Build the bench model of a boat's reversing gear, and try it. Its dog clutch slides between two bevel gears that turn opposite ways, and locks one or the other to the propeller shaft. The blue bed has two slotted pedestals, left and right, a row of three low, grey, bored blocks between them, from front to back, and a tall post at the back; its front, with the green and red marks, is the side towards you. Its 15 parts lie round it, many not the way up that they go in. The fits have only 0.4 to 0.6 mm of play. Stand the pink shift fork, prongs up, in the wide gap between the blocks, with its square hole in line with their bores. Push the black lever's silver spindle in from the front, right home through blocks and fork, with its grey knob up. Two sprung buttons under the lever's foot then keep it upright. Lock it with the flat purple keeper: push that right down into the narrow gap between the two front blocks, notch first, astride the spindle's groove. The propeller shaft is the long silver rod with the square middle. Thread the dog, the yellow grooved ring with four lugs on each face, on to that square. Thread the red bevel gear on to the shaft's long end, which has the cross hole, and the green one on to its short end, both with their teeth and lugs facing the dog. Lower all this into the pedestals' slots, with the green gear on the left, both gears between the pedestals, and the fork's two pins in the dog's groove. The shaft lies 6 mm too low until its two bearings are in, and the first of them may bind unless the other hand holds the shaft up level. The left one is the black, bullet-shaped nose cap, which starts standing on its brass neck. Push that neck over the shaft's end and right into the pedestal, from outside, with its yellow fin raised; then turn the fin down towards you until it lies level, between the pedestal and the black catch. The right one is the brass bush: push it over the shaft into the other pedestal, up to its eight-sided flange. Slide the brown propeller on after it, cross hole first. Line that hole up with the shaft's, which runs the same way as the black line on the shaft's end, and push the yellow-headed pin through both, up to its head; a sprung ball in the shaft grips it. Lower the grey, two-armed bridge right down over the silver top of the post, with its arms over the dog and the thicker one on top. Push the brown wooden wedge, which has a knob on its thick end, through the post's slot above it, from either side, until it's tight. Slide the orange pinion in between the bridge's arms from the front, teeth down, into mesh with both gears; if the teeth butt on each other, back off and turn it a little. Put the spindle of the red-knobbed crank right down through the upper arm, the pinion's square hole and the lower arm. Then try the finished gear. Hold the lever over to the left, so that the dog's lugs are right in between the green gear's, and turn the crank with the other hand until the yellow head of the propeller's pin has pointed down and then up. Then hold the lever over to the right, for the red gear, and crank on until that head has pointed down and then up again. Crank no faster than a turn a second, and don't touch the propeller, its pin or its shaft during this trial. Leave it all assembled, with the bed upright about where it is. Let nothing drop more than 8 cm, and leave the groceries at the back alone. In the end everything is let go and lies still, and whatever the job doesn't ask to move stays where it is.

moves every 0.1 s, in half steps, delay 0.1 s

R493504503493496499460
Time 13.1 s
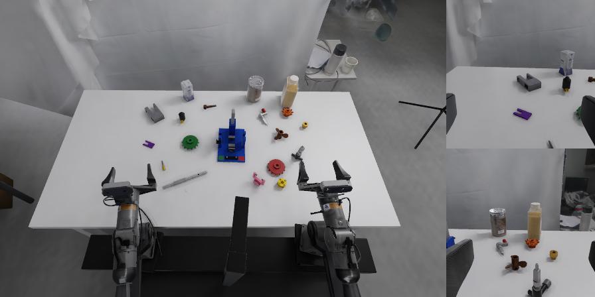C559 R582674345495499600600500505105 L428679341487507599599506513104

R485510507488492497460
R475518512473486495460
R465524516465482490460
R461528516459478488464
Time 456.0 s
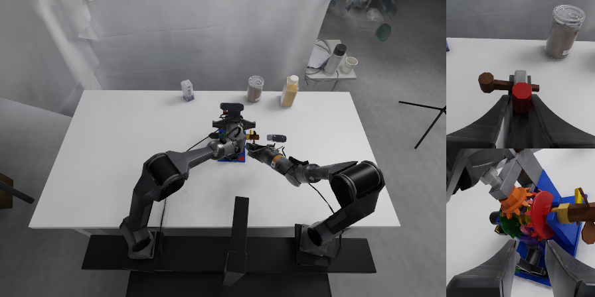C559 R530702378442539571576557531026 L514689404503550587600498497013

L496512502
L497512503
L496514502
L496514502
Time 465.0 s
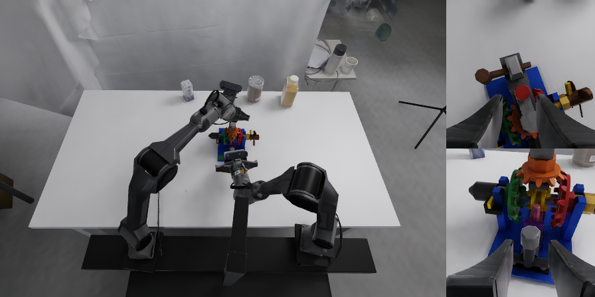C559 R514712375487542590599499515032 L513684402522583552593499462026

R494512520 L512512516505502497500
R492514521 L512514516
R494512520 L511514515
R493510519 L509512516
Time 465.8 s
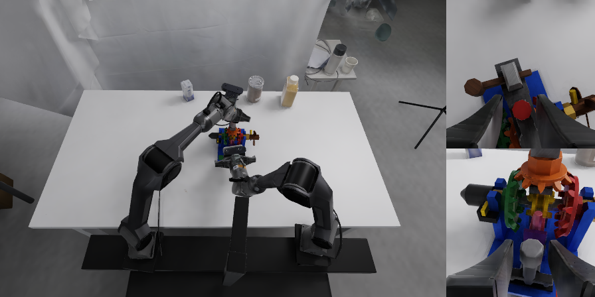C559 R514715381487543590599499515032 L514689405522583552592499462026

hold
hold
hold
hold
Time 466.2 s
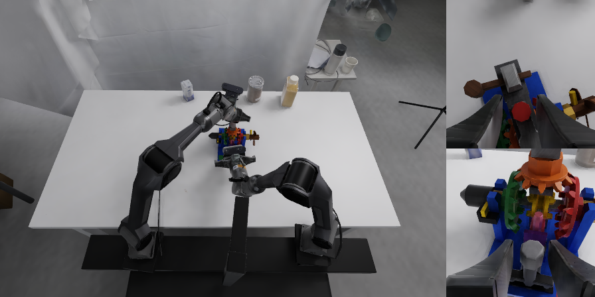C559 R514715381487542590599499514032 L514689405522582552592499461026

hold
R500500500500500500495 L500500500500500500495
R500500500500500500495 L501498502500500500495
R500500500500500500495 L501498502500500500495
R500500500500500500495 L503498501500500500495
L501498502500500500495
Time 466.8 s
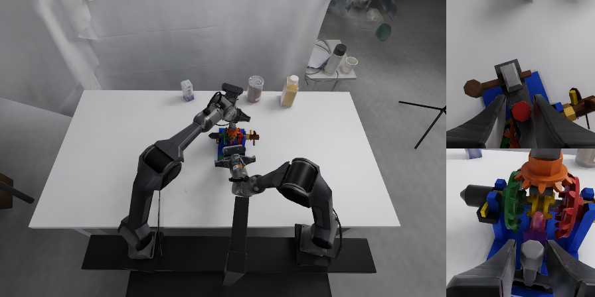C559 R514715381487542590599499514025 L514689405522582552592499461020

L501498502500500500495
L502498499500500500495
L500500500500500500495
L500500500500500500495
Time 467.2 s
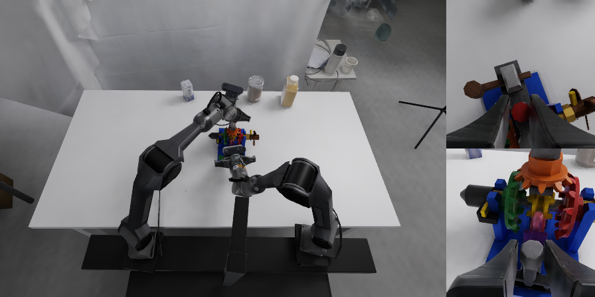C559 R514715381487542590599499514023 L515689405522582552592499461014

L500500500500500500495
R497500497498500496500 L500500500500500500509
R493502494498500490500
R492500497499500483500
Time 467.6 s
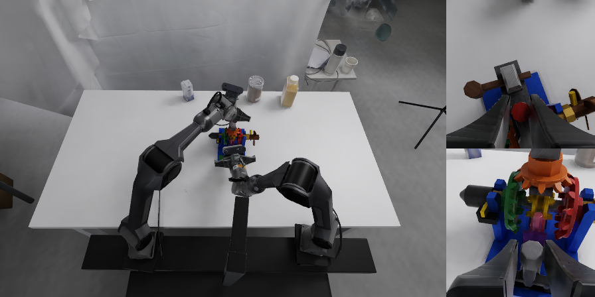C559 R514715381488542590599498514023 L515689405522582552592499461014

R492500497500500476500
R491500500500500471500
R490502498499500470500
R488504497499498470500
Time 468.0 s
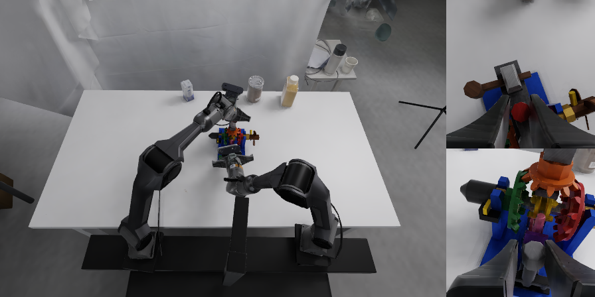C559 R513715381495543590598485513023 L515689405522582552592499461014

R486504498497498470500
R488504497497498475500
R489504496497498479500
R490504498498498490500
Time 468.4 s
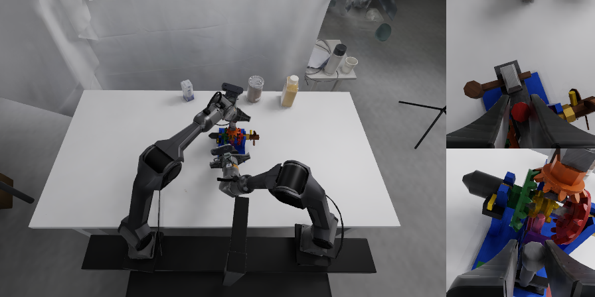C559 R512715381502544590594469513023 L515689405522582552592499461014

R490506498
R490506498
R490504498
R491504495
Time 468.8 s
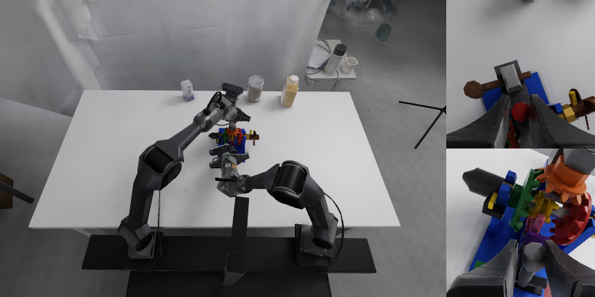C559 R511715382504544590593466513023 L515689405522582552592499461014

R491504495
R491504495
R491504495
R492504497
R494504496
R494504496
R494504496
R494504496
R495504498
R495502498
R497502497
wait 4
R497502499497498499500 L505502497
R494502496 L510502493
R492504497 L512502492501500502500
R495502498497498497500 L516502492
R497502499498498496500 L520502491
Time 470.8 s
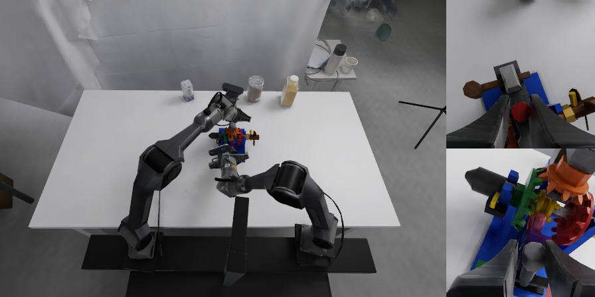C559 R511715381504544590593466513023 L515689405522582553592500462014

R499502498500500496500 L518504492
R503500501 L514504491
R501498502 L513504490
L510504493
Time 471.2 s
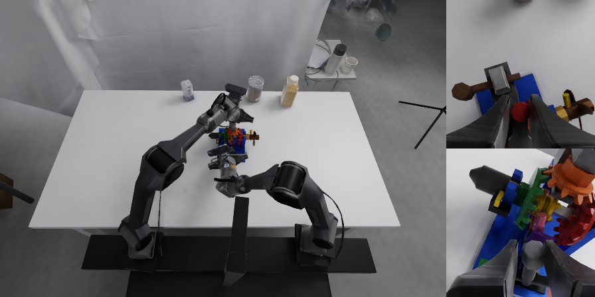C559 R510715381503545589592464514023 L517689405522582553592500461014

L507502497
L504502498
L503502497
L503502497
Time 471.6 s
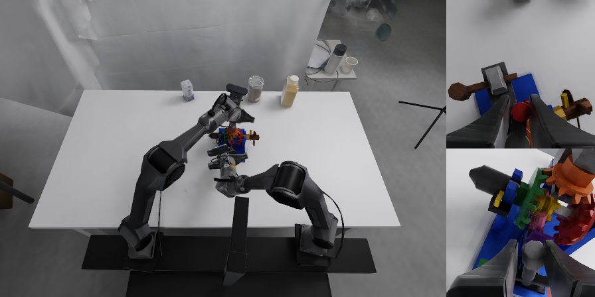C559 R510715381504545589592464514023 L518689404522582553592500462014

L503502497
L503502497
L503502497
L503502497
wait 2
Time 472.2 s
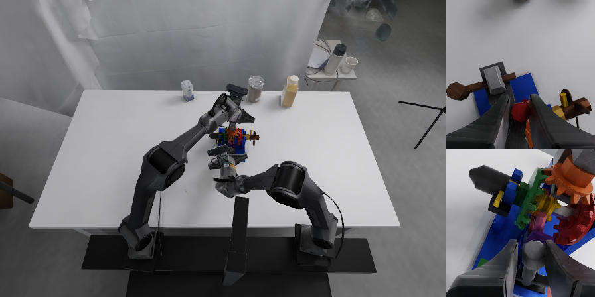C559 R510715381504545589592464514023 L518689404522582553592500461014

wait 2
L505502496
L507502492
L510502489
L513500485
L513500481
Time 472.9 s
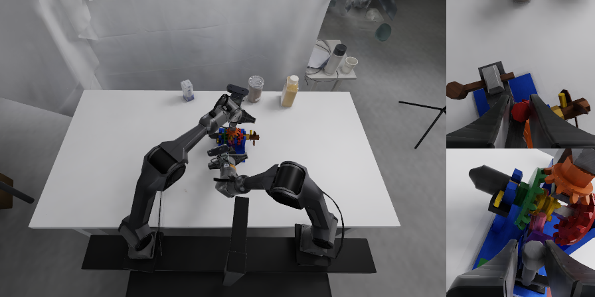C559 R510715381504545589592464514023 L519689404521582554593501462014

L513498476
L514498474
L513496470
L512496468499504498500
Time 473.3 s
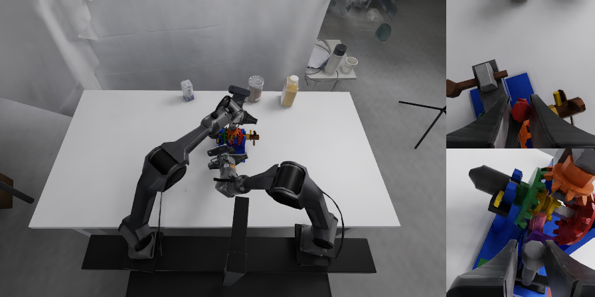C559 R510715381504545589592464514023 L521689402521582554593501462014

L506494471
L504492476
L503492479
L503492483503502497500
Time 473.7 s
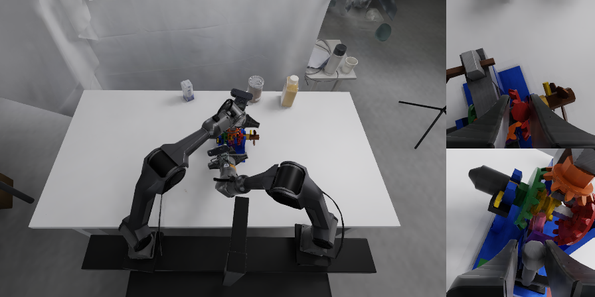C559 R510715381504545589592464514023 L522689398522582553592500461014

L501492482
L498492481
L497492479
L495492480
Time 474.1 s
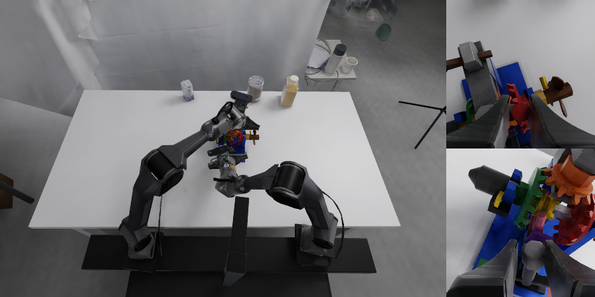C559 R510715381504545589592464514023 L522689396522582553592500461014

L496492482
L492494484
L490494483
L488494484
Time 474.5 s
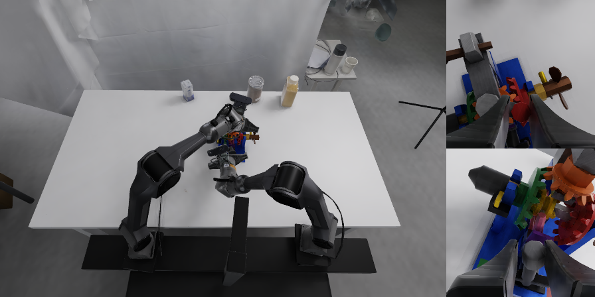C559 R510715381504545589592464514023 L521689394523582553592500461014

L488494484
L489494485
L488494488
L485494491
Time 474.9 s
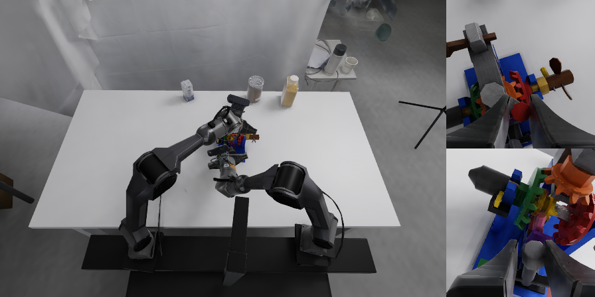C559 R510715381504545589592464514023 L519689392523581553592500461014

L482494495
L478494495499500498500
L479494497
L479494497
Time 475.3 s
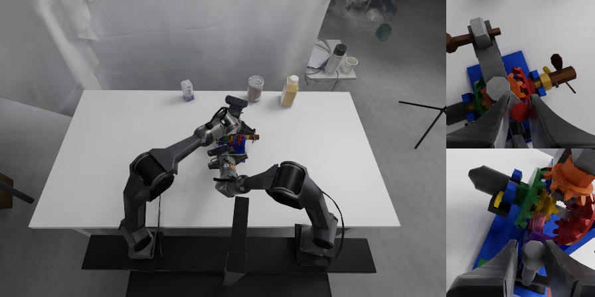C559 R510715381504545589592464514023 L517689391523581553592500461014

L477494497
L476496500
L476496500
L474496501
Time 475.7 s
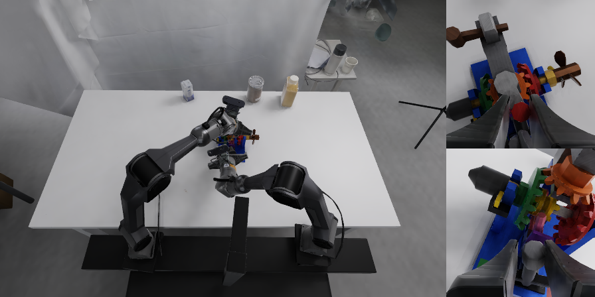C559 R510715381504545589592464514023 L515689390523582553592499461014

L478496501
L478496504
L475494507
L474494510
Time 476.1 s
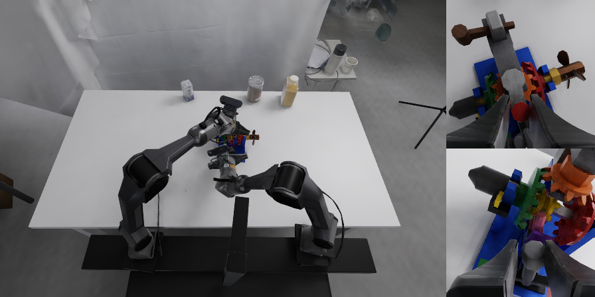C559 R510715381504545589592464514023 L513689390523582553592499461014

L475496512
L477494513
L479496516
L481496520
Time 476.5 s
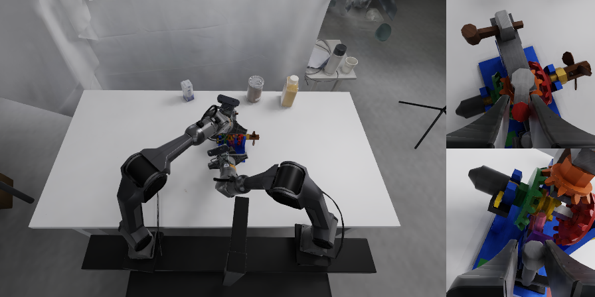C559 R510715381504545589592464514023 L511689391523582552592499461014

L484498523
L485498525
L485498529
L487498528
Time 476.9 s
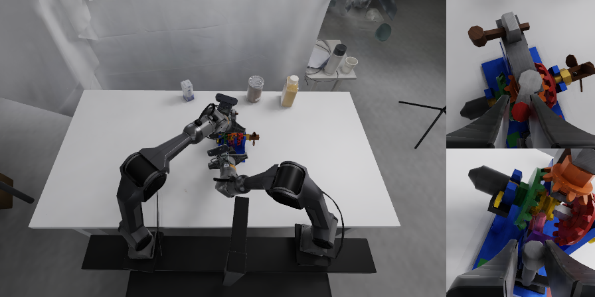C559 R510715381504545589592464514023 L509689393524582552592499461014

L488500527502498499500
L491502528
L491502528500498500500
L490504527
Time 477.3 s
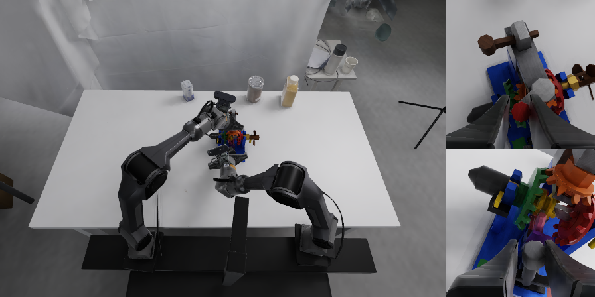C559 R510715381504545589592464514023 L508689396523582552592499461014

L491504519
L496504520
L499504522
L500502524
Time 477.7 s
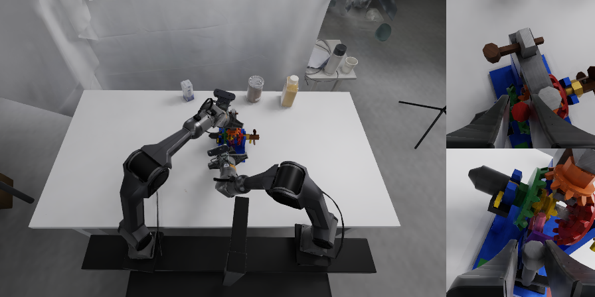C559 R510715381504545589592464514023 L508689399522582552592499462014

L502502523
L503502521
L506504517
L510504513
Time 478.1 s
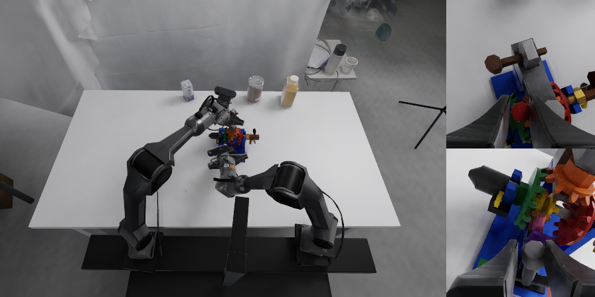C559 R510715381504545589592464514023 L508689401522582552593499462015

L514502511500502500500
L518502511
L518502511
L519504507499504498500
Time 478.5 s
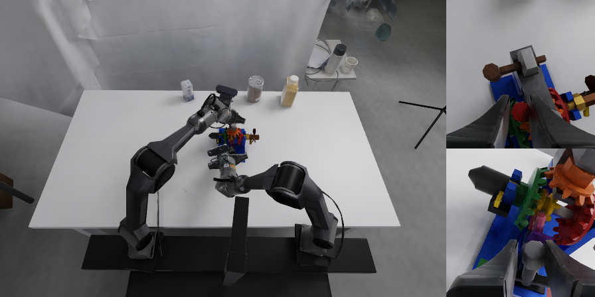C559 R510715381504545589592464514023 L510689403521582552593500463015

L520502504
L520502506
L522502505500502500500
L525500506
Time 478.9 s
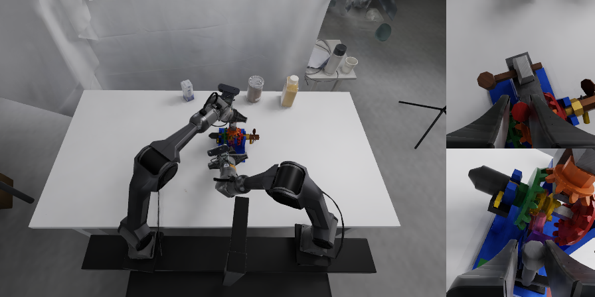C559 R510715381504545589592464514023 L511689404521583552593500462014

L521502503
L524502500
L523502498
L524502495
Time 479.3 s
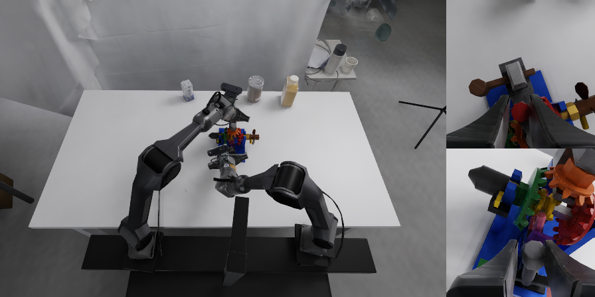C559 R510715381504545589592464514023 L514689405521583552592500462014

L526502495
L525502493
L524502489
L524502485
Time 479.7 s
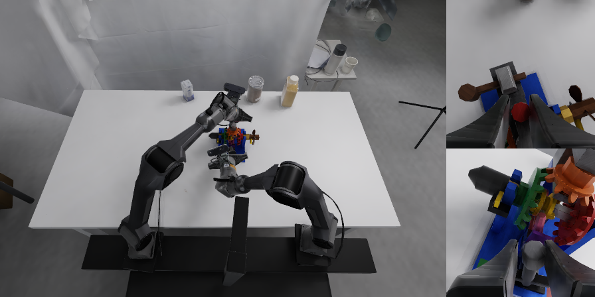C559 R510715381504545589592464514023 L516689405521582553593501462014

L526502484
L528502480
L528502480
L525500478
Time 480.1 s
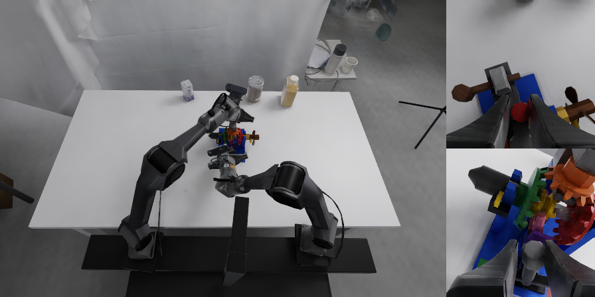C559 R510715381504545589592464514023 L518689405521582553593501463014

L521498475499502498500
L518496472
L515496471
L513494470499502498500
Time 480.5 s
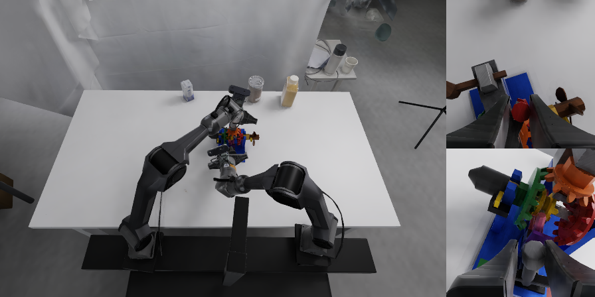C559 R510715381504545589592464514023 L521689403521582554593500462014

L508494474
L504494476
L502494479
L502492479501502497500
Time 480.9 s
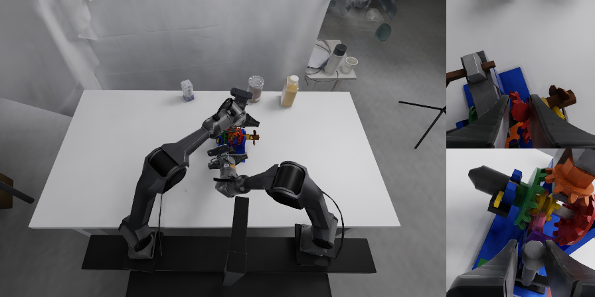C559 R510715381504545589592464514023 L522689399522582553592500462014

L501492478
L501492482
L499492483
L496492482
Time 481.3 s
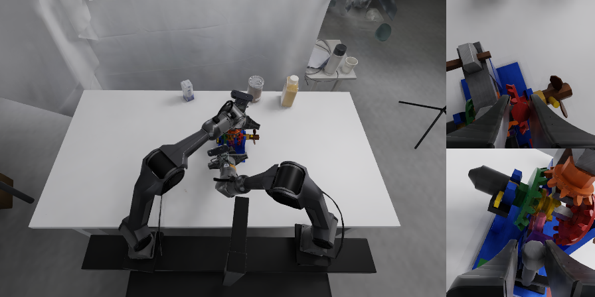C559 R510715381504545589592464514023 L522689396522582552592500462014

L493492481
L493492481
L494492483
L490492487
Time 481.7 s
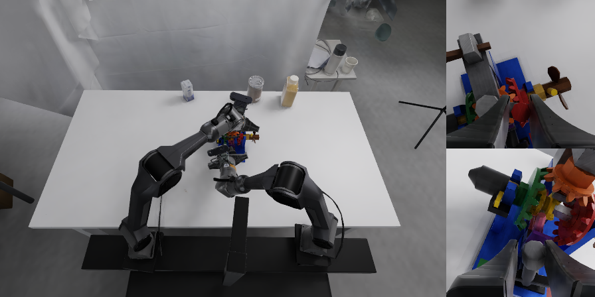C559 R510715381504545589592464514023 L521689394522582552592500462014

L486492489
L483492492
L481492493
L480494496504498498500
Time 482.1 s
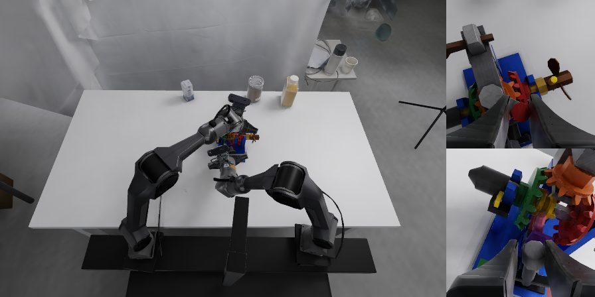C559 R510715381504545589592464514023 L520689392522582552592500461014

L483492497
L483492497
L479494497
L481494498
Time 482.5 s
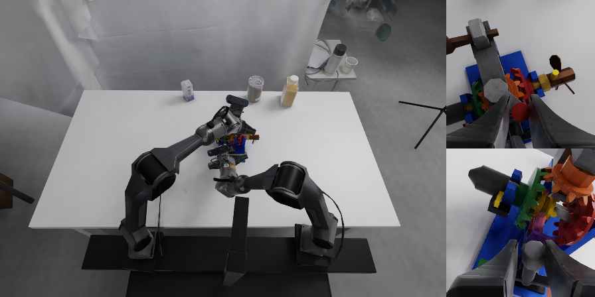C559 R510715381504545589592464514023 L518689391522582553592500462014

L488498497500502500500
L493502499
L495502498
L493502499
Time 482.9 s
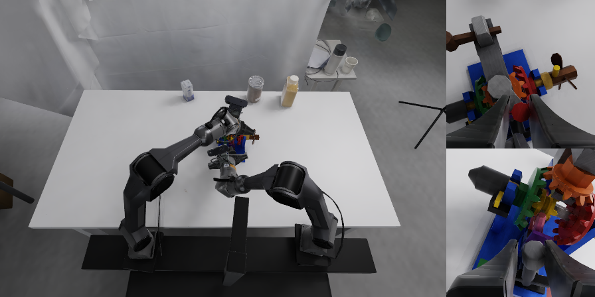C559 R510715381504545589592464514023 L517689391522582553592500462014

L493502499
L493502499
L493502499
L493500499
L493502499
L496500500
L496500500
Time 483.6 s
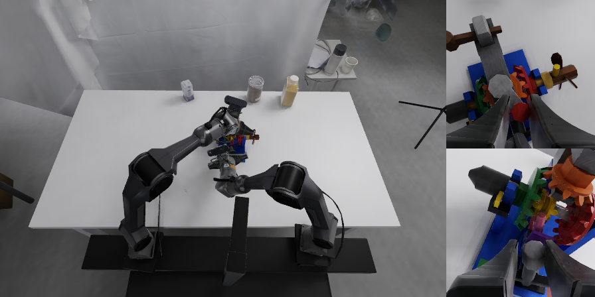C559 R510715381504545589592464514023 L517689390523582553592500461014

hold
hold
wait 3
R505498502501500506500
R509494505500498513500
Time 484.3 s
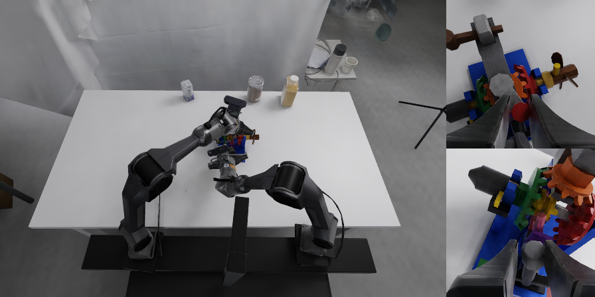C559 R510715381504545589592464514023 L517689390523582553592499461014

R513494505499500522500
R516494501500500529500
R518494501502502532500
R521492502502504532500
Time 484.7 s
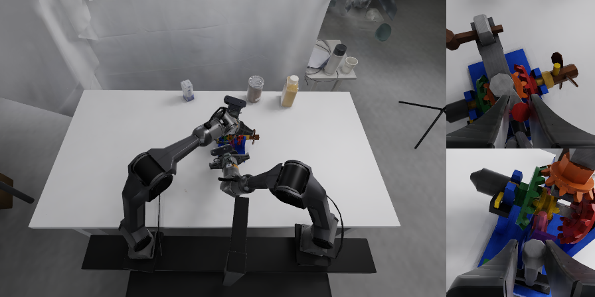C559 R511716381496546589595474517023 L517689390523582553592499461014

R521490503503504534500
R524488504503506534500
R527486505503506536500
R528484507505506535500
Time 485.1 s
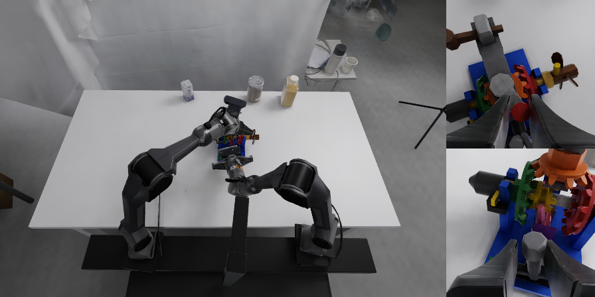C559 R512717380488545588598491518023 L516689390523582553592499461014

R529480511507508534500
R531476514510508535500
R530478513510508535500
R531480514510508535500
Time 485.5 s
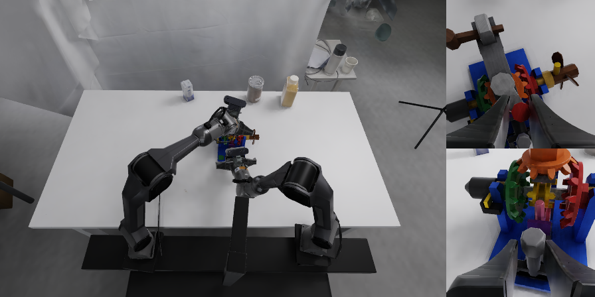C559 R514717379479543588598511518023 L516689390523582553592499461014

R528484513509508533500
R530488513507508530500
R530490513506510523500
R531492514507510519500
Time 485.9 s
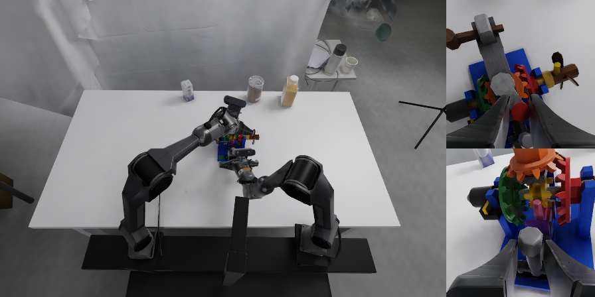C559 R514717379473539588595525518023 L516689390523582553592499461014

R530494513508510516500
R526490514508510512500
R522488514506510508500
R522490514506510504500
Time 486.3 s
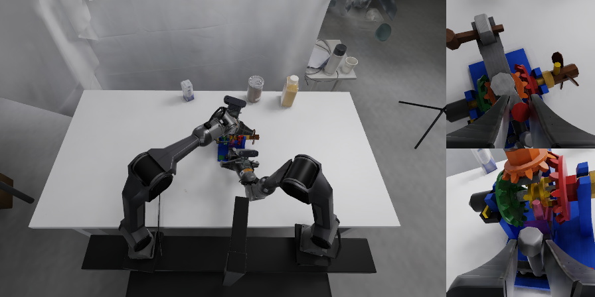C559 R515717379470537588593533518023 L516689390523582553592499461014

R522490514505510502500
R522490514507508501500
R522490514507508501500
R522490514505510502500
R522490514505510502500
R522490514505508502500
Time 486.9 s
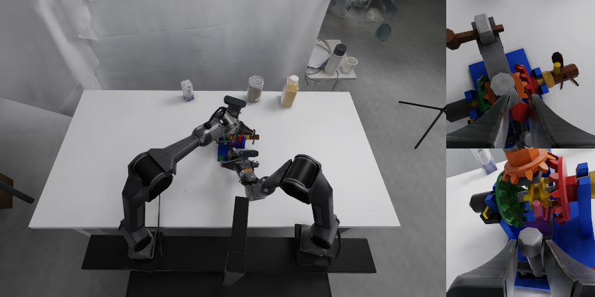C559 R515717379470536588593533518023 L516689390523582553592499461014

R518492511505508502500
R518496510503506501500
R516500506
R515502504
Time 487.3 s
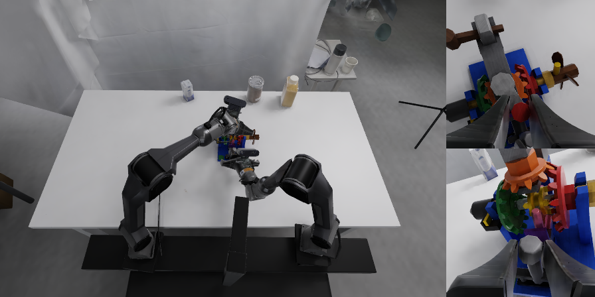C559 R515715380471534590593533518023 L516689390523582553592499461014

R513502505
R513504505 L495500498497500499500
R512502503 L489498496
R512502503 L487498495
R512502503 L485498496
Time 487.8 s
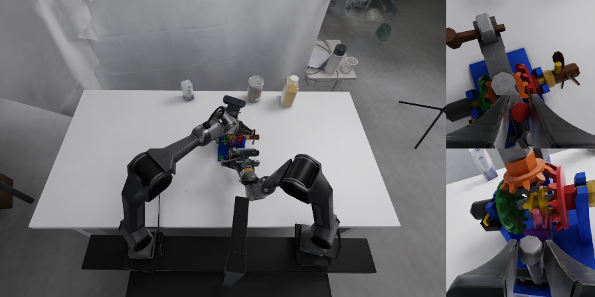C559 R515715380471534590593533518023 L515689390523582552592499461015

R512502503 L484498499
R512502503 L484498499
R512502503 L486498502
R512502503 L484498503
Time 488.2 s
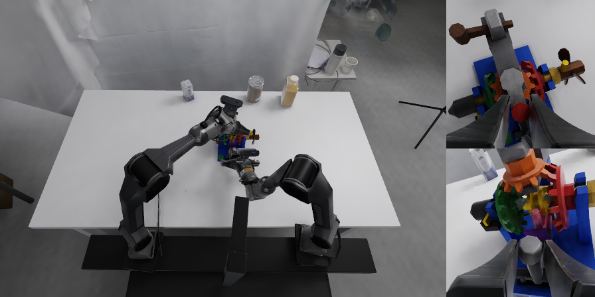C559 R515715380471534590593533518023 L513689390523582552592499461015

R512502503 L485500505
R511502504 L486502504
R511502504 L488502503
R512502503 L493500503
